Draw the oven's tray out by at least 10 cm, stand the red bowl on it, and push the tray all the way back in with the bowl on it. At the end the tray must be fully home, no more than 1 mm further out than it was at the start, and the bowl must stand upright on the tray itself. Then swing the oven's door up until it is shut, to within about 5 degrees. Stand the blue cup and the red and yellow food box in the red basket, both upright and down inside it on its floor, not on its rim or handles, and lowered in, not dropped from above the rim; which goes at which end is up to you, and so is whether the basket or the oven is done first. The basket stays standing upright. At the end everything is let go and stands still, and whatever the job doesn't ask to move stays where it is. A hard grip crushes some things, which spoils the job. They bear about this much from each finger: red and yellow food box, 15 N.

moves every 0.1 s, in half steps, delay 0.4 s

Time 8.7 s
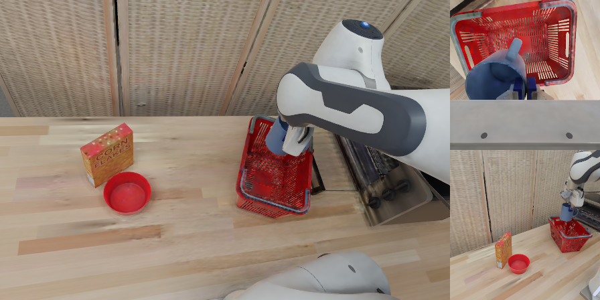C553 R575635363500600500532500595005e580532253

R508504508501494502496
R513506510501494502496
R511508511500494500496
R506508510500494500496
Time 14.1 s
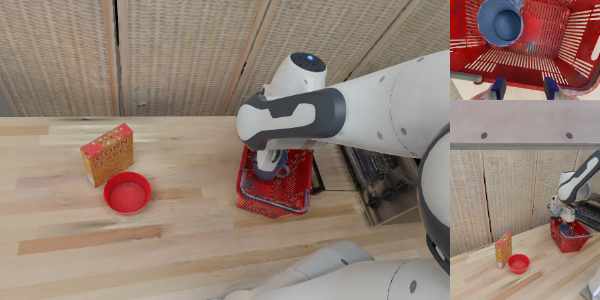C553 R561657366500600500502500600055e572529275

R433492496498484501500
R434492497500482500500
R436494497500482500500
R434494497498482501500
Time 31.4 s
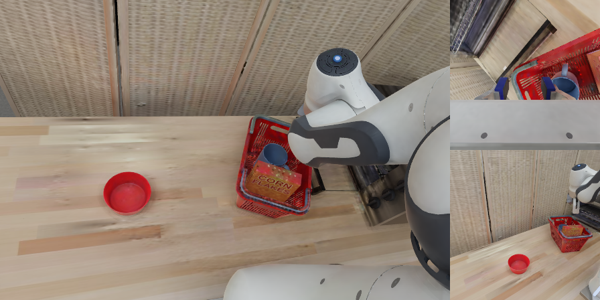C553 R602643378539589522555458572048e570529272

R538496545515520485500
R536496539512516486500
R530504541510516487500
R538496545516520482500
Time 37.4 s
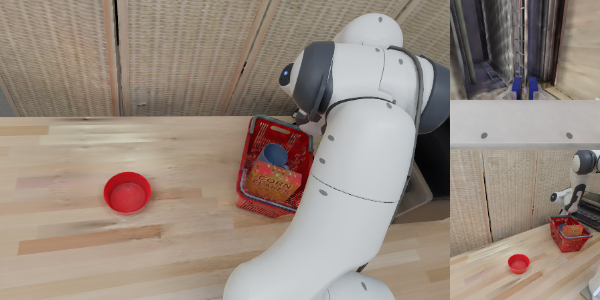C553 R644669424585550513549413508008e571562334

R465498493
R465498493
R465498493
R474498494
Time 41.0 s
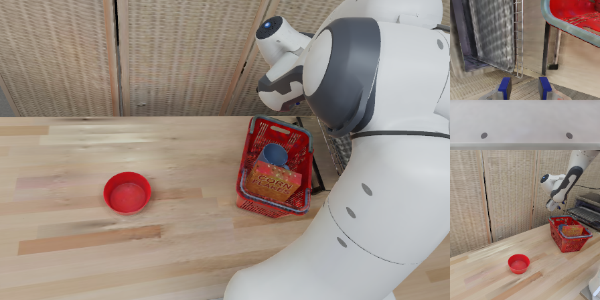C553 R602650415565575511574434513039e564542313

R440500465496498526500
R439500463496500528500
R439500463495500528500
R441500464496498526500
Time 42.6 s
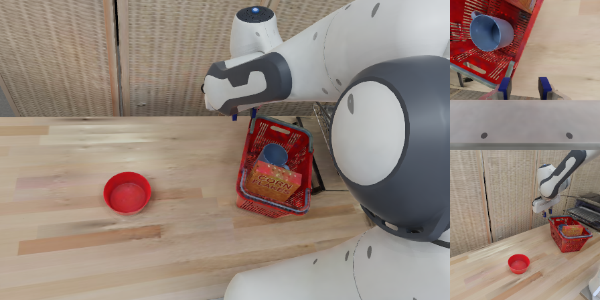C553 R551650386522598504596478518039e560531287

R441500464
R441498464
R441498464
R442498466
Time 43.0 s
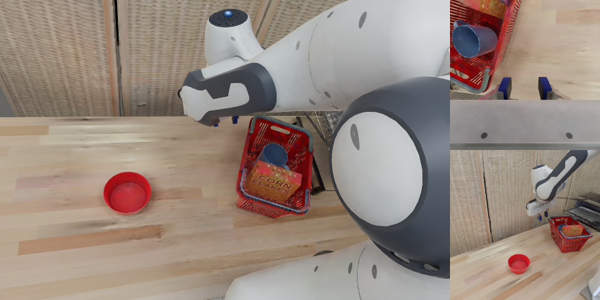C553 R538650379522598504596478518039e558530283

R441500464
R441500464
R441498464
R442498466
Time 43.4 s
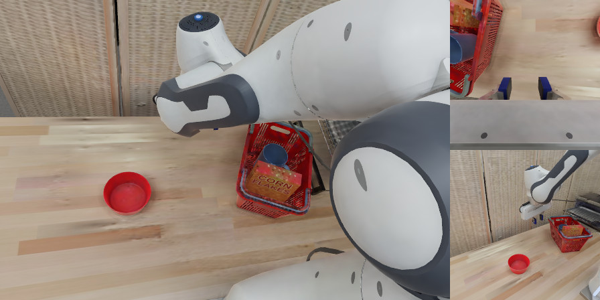C553 R526650371522598504596478518039e556530280

R442498466
R442500466
R440500466
R440500466
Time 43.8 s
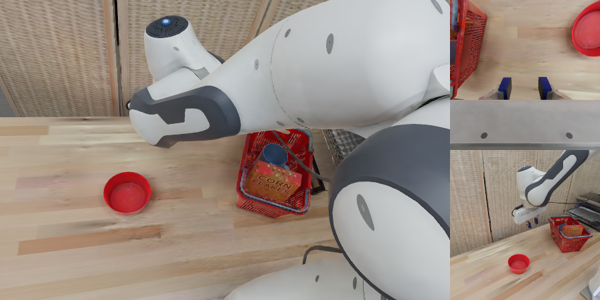C553 R513650364522598504596478518039e554530278

R441500468
R441500468
R439502467
R440508466
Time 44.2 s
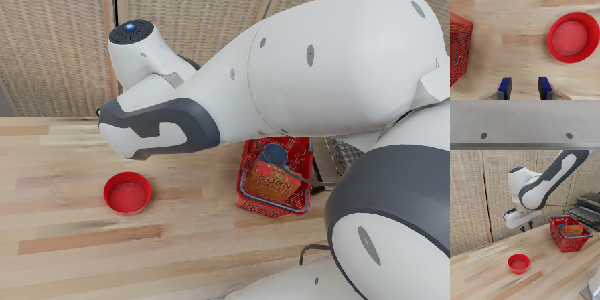C553 R501650356522598504596478518039e552530278

R441514468
R444518469
R448528474
R452540474
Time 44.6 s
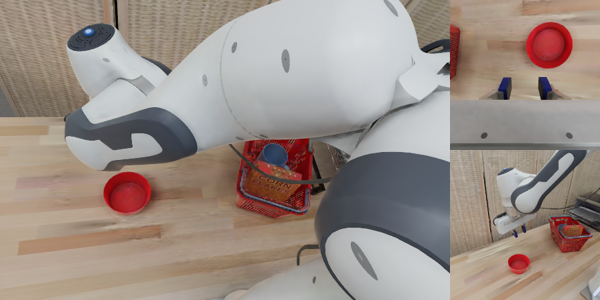C553 R488650349522598504596478518039e549530279

R456546477
R465554484
R476560490
R480566493
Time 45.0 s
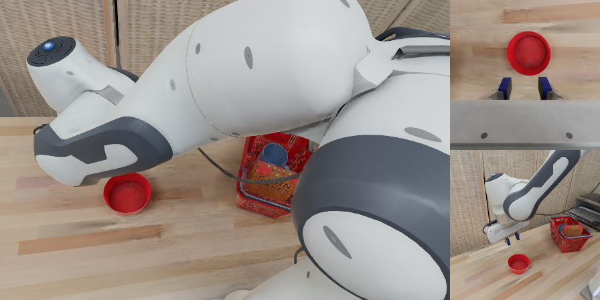C553 R477655342522598503596478518039e545532284

R486560497
R494546500
R499536503
R498532501
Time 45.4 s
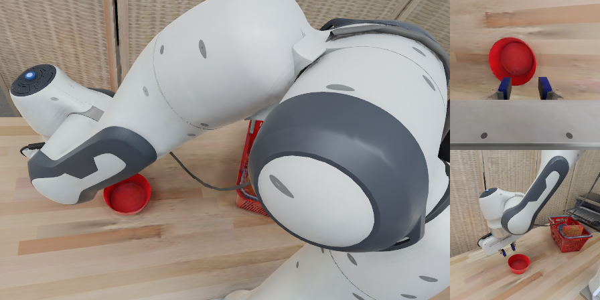C553 R470667338522597503596478518039e539536293

R496526502
R497520503
R499514503
R499514503
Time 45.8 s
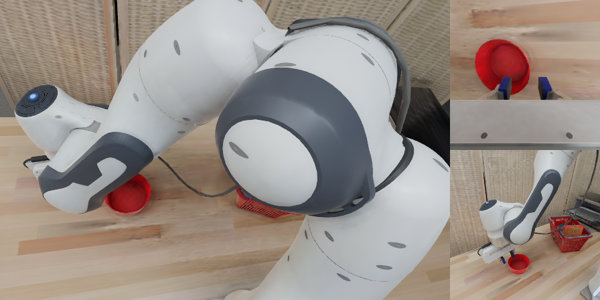C553 R469676338522597503596478518039e534540300

R498516501
R499516503
R498516501
R499508503
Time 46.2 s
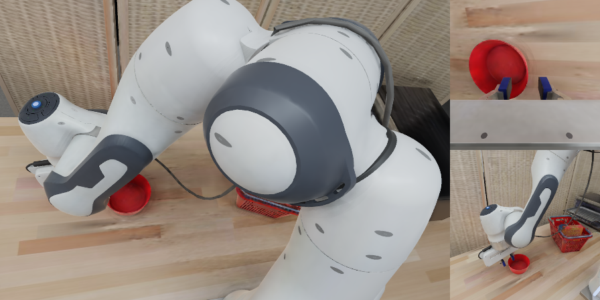C553 R469680338522597503596478518039e533542302

R498504501
hold
hold
hold
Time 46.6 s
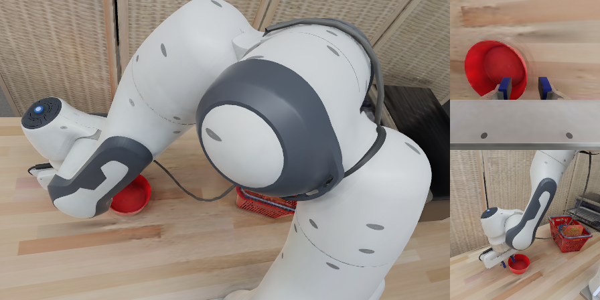C553 R470683338522597503596478518039e532544304

R502518504
R505532502
R505534502
R501524502
R501514502
R502518499
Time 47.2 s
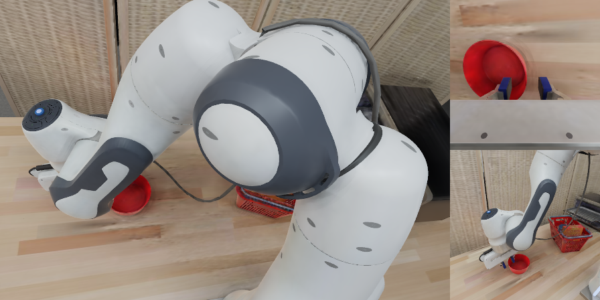C553 R470685338522597504596477518039e531544305

R503518501
R502512504
R501510502
R500512500
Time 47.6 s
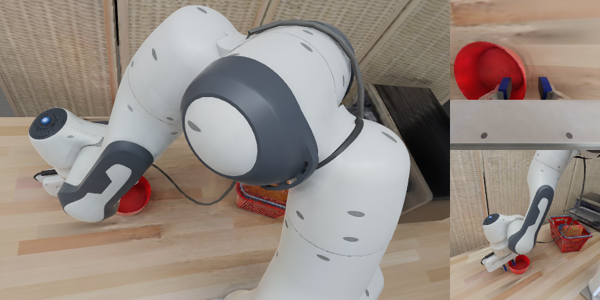C553 R471690338522597504596477518039e529547307

R500516500
R501510502
hold
hold
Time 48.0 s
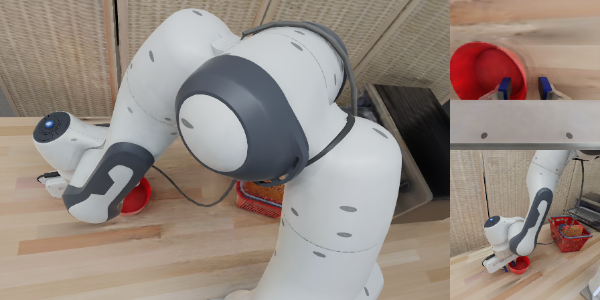C553 R471693338522597504596478518039e528548309

hold
hold
R500500500501500502461
R500500500501500502461
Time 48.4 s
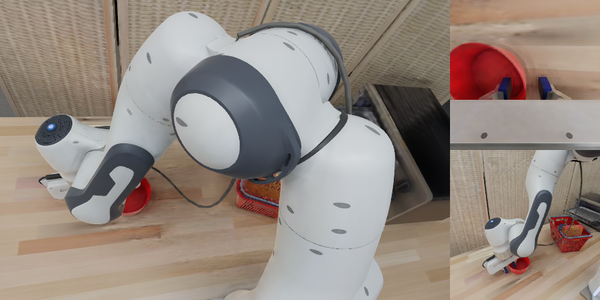C553 R472695338522597504596478517039e527549310

R502500499500500500476
hold
hold
hold
R498466501
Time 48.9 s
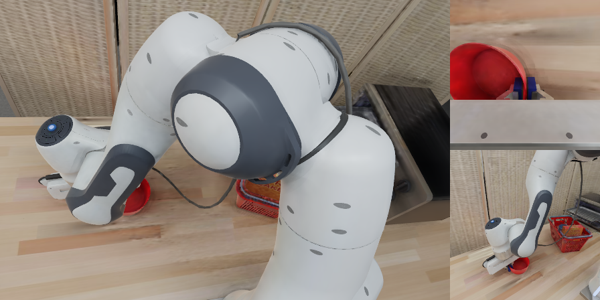C553 R471694339521598504596478517005e527549310

R498434501
R502398499
R505392496
R509396496
R513398501
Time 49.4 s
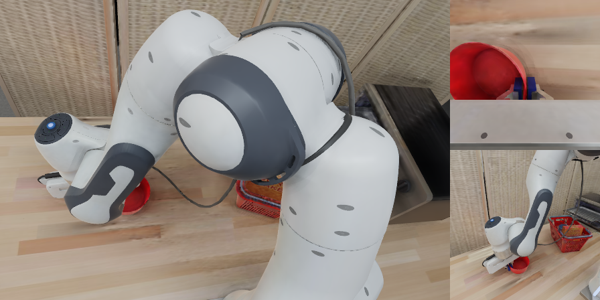C553 R471691339521598504596478517004e529547308

R531402507
R544406512
R568426522
R580442525
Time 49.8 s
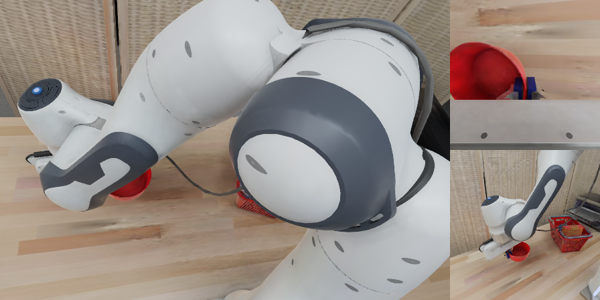C553 R472669339522598504596478517004e538537294

R580470525
R570484523
R562494519
R564496523
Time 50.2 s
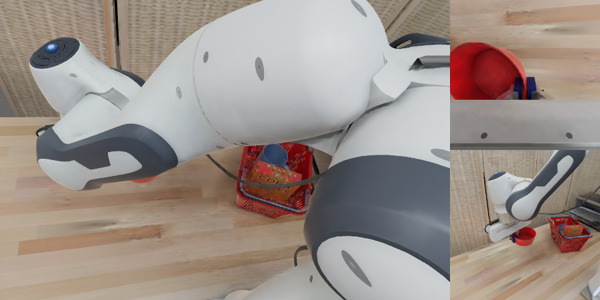C553 R482651343522597504596478517004e548531279

R567496524
R566500522
R567500524
R567500524
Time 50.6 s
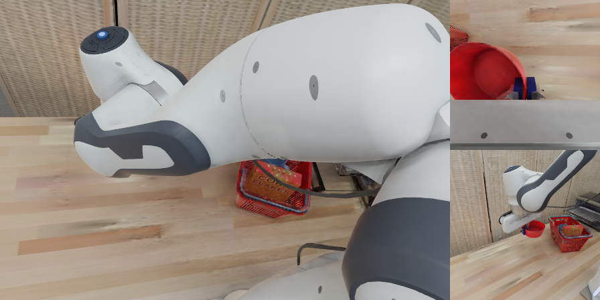C553 R497647348522597504596478517004e553529272

R567498524
R567500524
R567500524
R567500524
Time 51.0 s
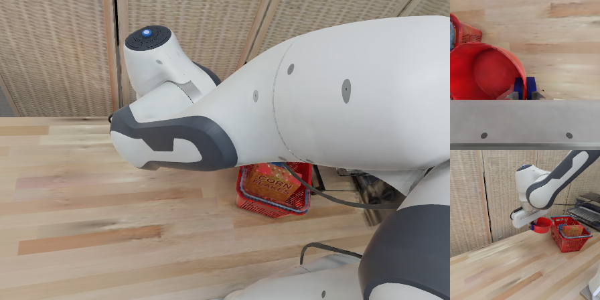C553 R511647353522598503596478517004e556529269

R566498522
R567498524
R567500524
R567500524
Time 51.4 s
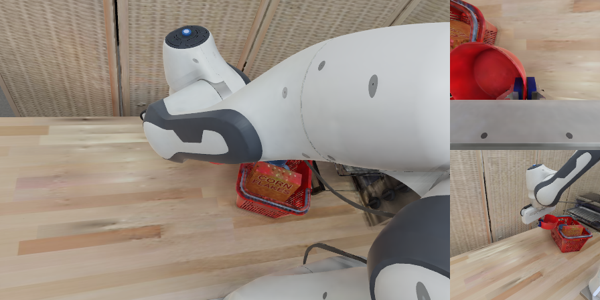C553 R525647358522598503596478517004e559529268

R567500524
R565500525
R567502524
R565502525
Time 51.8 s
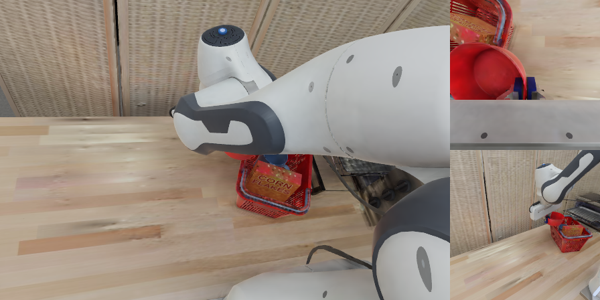C553 R538647363522598504596478517004e560529267

R565500527
R565500527
R567500526
R565500525
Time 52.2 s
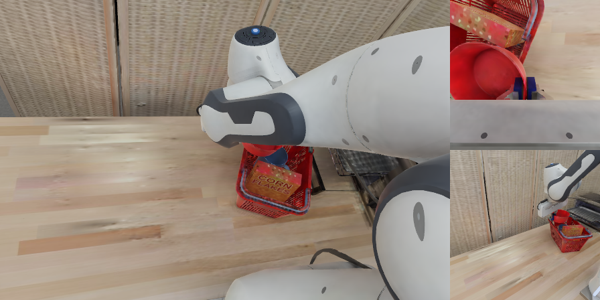C553 R552647368522598504596478517004e562528269

R565500525
R565500527
R567502526
R565500527
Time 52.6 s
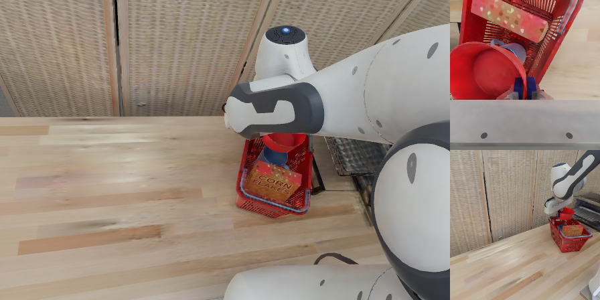C553 R566647373521598504596478517004e563529272

R565500525
R565500527
R567502526
R565502527
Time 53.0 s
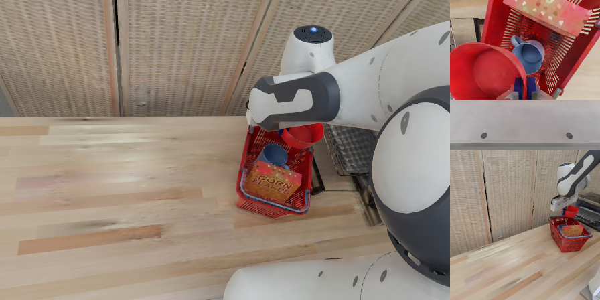C553 R580647378521598504596478517004e565529277

R563500526
R563500526
R565502527
R565502527
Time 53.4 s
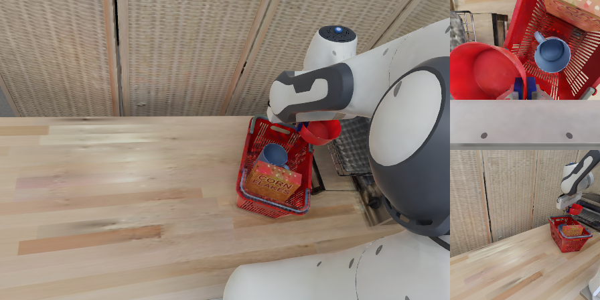C553 R594647383522598504596478517004e567530283

R565504527
R565506525
R565508525
R537506517
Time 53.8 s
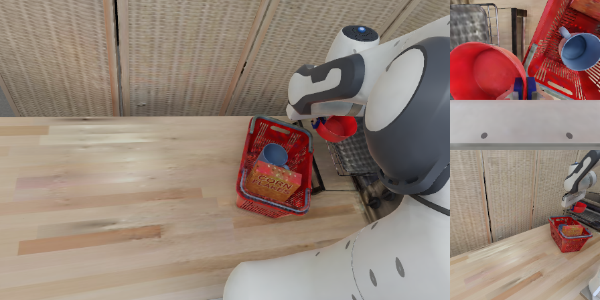C553 R608648388522598504596478517004e569532290

R524516511
R520524507
R530530509
R525522509
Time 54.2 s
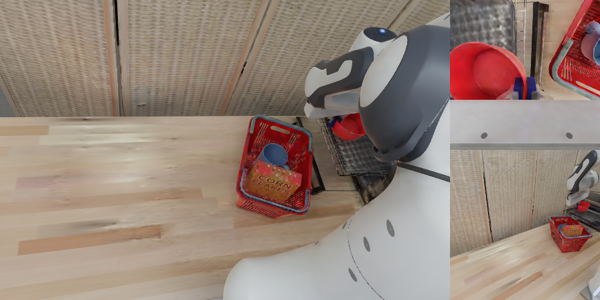C553 R621649393522598504596478517004e572534297

R514512507
R512506504
R516506502
R517504504
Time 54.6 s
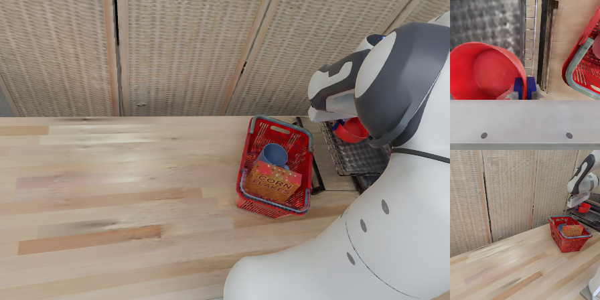C553 R626654394522598503596478517004e574537302

R515504505
R515504505
R514506503
R510504502
